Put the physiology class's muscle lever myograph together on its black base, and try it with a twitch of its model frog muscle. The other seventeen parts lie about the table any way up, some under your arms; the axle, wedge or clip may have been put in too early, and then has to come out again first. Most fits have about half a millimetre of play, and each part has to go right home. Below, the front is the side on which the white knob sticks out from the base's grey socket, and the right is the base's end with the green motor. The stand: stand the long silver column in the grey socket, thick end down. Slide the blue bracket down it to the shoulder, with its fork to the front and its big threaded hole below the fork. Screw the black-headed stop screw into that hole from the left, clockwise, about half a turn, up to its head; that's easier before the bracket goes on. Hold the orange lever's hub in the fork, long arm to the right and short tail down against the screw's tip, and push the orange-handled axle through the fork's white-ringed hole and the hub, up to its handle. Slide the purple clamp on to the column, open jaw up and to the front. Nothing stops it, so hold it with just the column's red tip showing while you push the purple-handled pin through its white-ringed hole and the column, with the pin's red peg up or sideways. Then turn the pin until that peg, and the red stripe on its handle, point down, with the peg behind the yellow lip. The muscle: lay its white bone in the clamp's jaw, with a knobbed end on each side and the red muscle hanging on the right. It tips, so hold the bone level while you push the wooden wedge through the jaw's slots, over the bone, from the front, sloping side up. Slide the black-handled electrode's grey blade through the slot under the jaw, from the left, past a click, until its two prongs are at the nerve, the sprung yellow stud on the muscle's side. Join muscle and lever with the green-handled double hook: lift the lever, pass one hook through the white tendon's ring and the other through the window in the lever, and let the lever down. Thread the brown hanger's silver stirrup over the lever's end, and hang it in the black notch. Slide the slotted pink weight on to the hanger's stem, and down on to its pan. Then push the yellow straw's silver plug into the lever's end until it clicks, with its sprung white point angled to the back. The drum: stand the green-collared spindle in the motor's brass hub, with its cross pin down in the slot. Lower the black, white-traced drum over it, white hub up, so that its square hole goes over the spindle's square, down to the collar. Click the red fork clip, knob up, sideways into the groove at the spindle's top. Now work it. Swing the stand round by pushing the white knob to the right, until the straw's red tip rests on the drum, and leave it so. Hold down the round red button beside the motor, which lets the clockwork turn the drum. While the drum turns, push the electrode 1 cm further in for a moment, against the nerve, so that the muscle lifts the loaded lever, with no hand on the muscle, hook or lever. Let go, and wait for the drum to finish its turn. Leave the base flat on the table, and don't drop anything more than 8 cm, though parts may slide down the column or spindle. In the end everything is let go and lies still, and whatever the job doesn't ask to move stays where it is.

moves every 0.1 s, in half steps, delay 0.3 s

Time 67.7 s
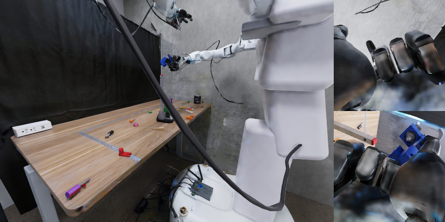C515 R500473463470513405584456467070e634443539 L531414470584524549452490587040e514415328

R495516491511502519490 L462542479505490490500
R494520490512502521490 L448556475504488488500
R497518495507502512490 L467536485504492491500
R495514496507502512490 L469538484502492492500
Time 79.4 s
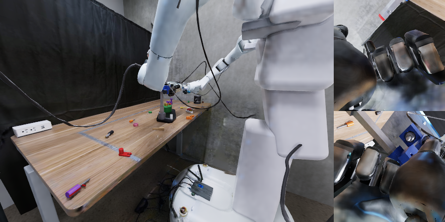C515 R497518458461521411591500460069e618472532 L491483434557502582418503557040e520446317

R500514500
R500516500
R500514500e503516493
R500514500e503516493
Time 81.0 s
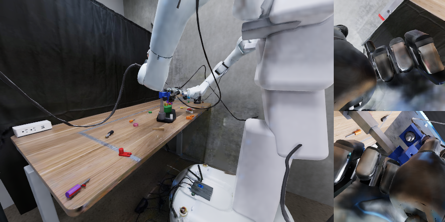C515 R497529458461522411592499460069e617479528 L491483434557502582418503557040e520446317

R498512501
R498514501
R500512500
R500512500
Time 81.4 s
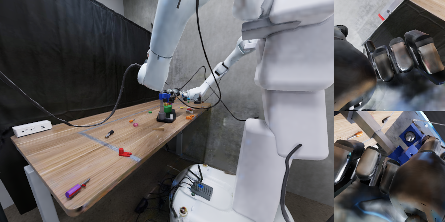C515 R497531458461522411592499460069e616481527 L491483434557502582418503557040e520446317

R500514500
R498514501
R498512501
R498512501
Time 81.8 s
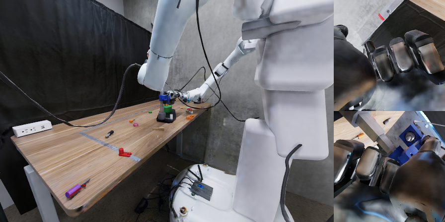C515 R497534458461522411592500460069e615482526 L491483434557502582418503557040e520446317

R500512500
R500514500
R500514500
R500512500
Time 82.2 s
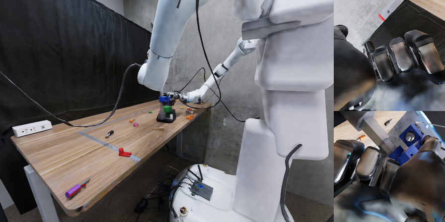C515 R497537458461522411592499460069e614484525 L491483434557502582418503557040e520446317

R498512501
R498514501
R500514500
R500512500
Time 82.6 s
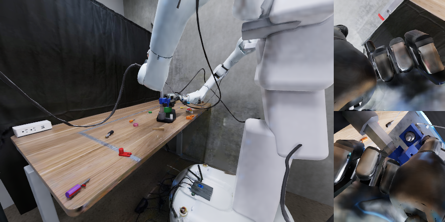C515 R497539458461522411591500460069e614486524 L491483434557502582418503557040e520446317

R500512500
R500512500
R500508500
hold
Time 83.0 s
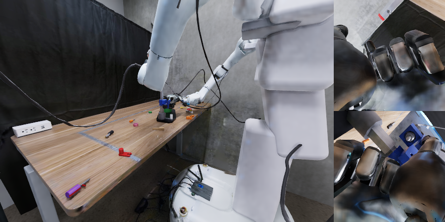C515 R497542458461522411592500460069e613487523 L491483434557502582418503557040e520446317

hold
hold
hold
R500500500500500500523
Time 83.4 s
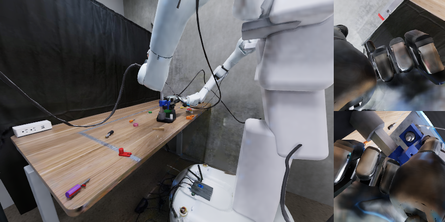C515 R497543458461522411591500460069e613488522 L491483434557502582418503557040e520446317

R500500500500500500523
R500500500500500500518
hold
hold
hold
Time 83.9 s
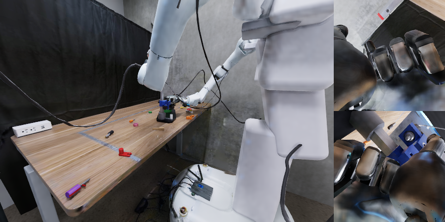C515 R497543458461521411591500460086e613488522 L491483434557502582418503557040e520446317

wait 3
R508496516
R513494529
R512492535
R507494519
R505496516
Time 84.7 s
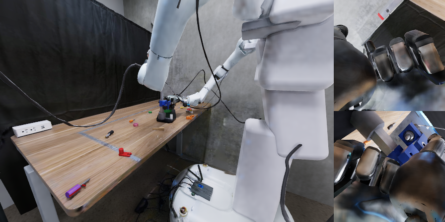C515 R499542460461522411591500460086e614487523 L491483434557502582418503557040e520446317

R507496515
R506496517
R506496517
R506496517
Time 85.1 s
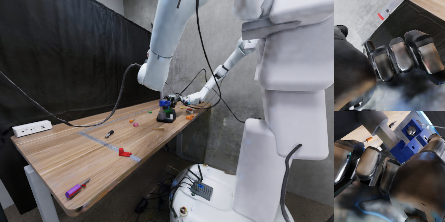C515 R500541464461521411592500460086e616486524 L491483434557502582418503557040e520446317

R506496517
R505496513
R502498508
R500498504
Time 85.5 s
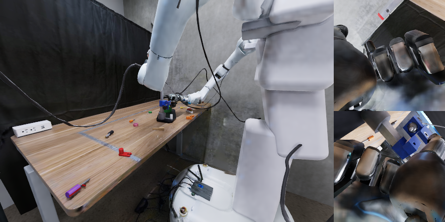C515 R501541467461521411592500460086e617485525 L491483434557502582418503557040e520446317

hold
hold
hold
hold
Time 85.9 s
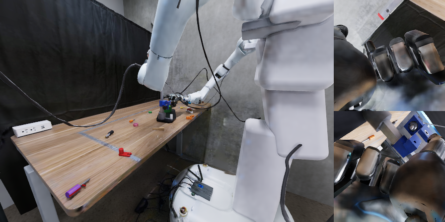C515 R501540468461522411591500460086e619483527 L491483434557502582418503557040e519446318

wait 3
R507482519503504501500 L528502509499510505500
R514462538507506500500 L558506519497522511500
R511458542509508499500 L561506520497524511500
R511454538509508499500 L559506516497522511500
R515452537509506499500 L566510516496524512500
R512456539507506500500 L560508515497522511500
R512456539508506502500 L561508512500524512488
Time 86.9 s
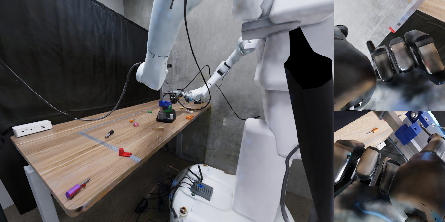C515 R504533475457526414589501455086e625477531 L502484438568509573427498568040e517445321

R515456540510508501500 L566510509498526513488
R512458539509508499500 L556510508497522511495
R513454537509506499500 L559512504500522512500
R516452542509508499500 L568516504499526514500
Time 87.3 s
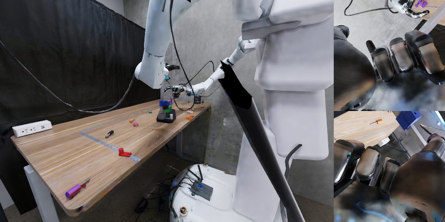C515 R507524485452531418587504451086e633468534 L515486440579516560441494580030e513445324

R512458539509508499500 L557514501499522510500
R504476519 L556514499499522510500
R499490503 L565520496498526513500
L556516497500522512500
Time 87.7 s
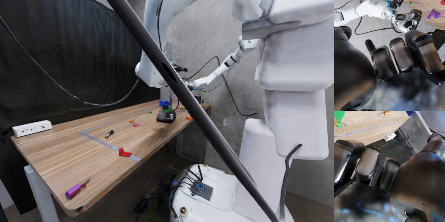C515 R510516493448537423584506446086e641462536 L527489441585524546455490589030e510444329

L554516493503522512500
L561522489501526513500
L549516492502522511500
L549520489503522512500
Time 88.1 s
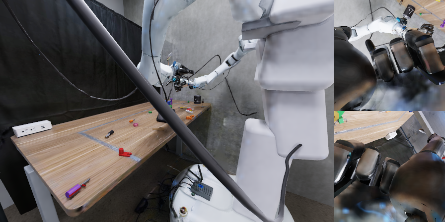C515 R510515493448537423584507446086e643460536 L539493439589532532471487595030e507444333

L558526484502526515500
L545520489502522511500
L544522488503522512500
L551532481503526517500
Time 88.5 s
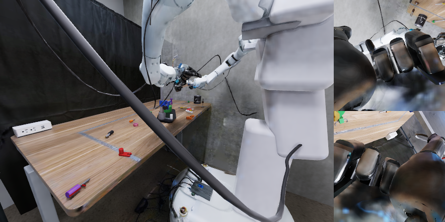C515 R510515493448537423584507446086e643460536 L550498436590541517489484598030e505445337

L539520488502520511500
L537522487504520511500
L545538478506528517500
L534524487504518511500
